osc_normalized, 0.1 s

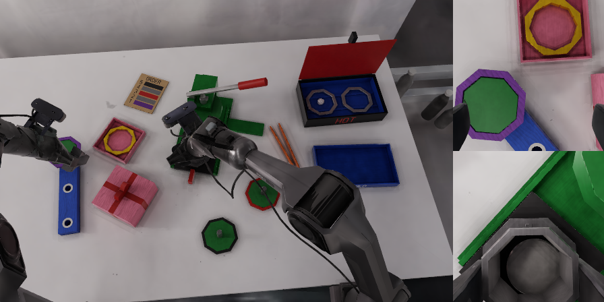R 387 54 54, 34 20 -92, 48 -88 -1, 64. L 377 344 118, 31 -22 -92, -56 -83 0, 95. Camera -3 0 860, 42 -3 -91, -7 -100 0

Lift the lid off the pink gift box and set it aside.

[-0.001, 0.000, 0.004, 0.005, -0.004, 0.002, 0.00, 0.023, 0.028, -0.014, -0.004, -0.006, -0.011, -0.84]
